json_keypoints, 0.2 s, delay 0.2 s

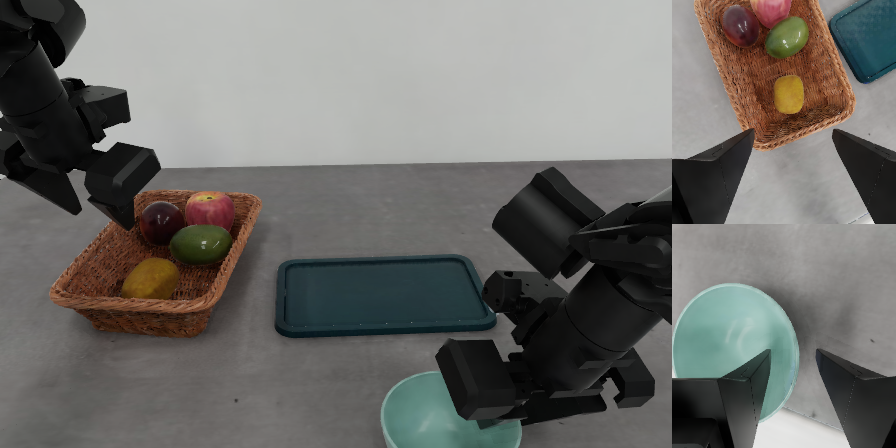R 184 -145 47, 25 29 -92, 26 -94 -22, 41. L 381 250 162, 28 -16 -95, -50 -86 0, 73. Camera -210 29 458, 88 -5 -47, -5 -100 0
{"right": {"points": [153.4, -179.5, 157.4, 176.0, -116.1, 53.5, 191.7, -173.1, 39.9]}, "left": {"points": [347.3, 269.9, 275.3, 357.4, 210.2, 161.8, 404.1, 290.3, 161.7]}}

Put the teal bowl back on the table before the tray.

{"right": {"points": [137.8, -198.8, 216.6, 161.0, -137.2, 112.3, 175.7, -190.6, 99.5]}, "left": {"points": [347.2, 269.8, 275.2, 357.2, 210.1, 161.6, 403.9, 290.5, 161.5]}}
